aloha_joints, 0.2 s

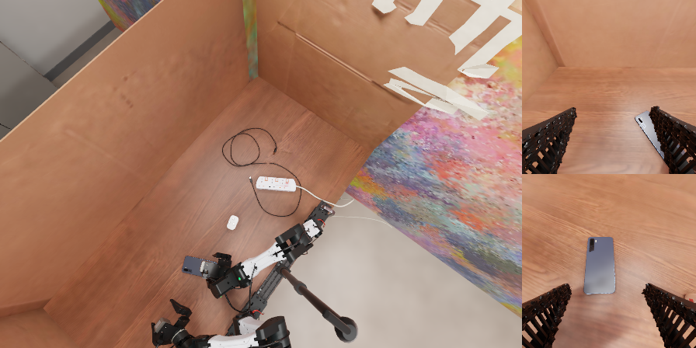R joints 70 116 81 -25 28 36, 256 179 100, 62 27 -74, 43 -90 2, 96. L joints 51 59 35 -8 47 23, 283 395 221, 93 -2 -36, -1 -100 2, 97. Camera 137 -11 1314, 17 -23 -96, -79 -61 1
[0.893, 1.023, 0.603, -0.148, 0.817, 0.405, 1.00, 1.225, 2.024, 1.414, -0.437, 0.495, 0.632, 0.99]

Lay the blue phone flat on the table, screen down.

[0.893, 1.023, 0.603, -0.148, 0.817, 0.405, 1.00, 1.226, 2.009, 1.417, -0.428, 0.517, 0.644, 1.00]
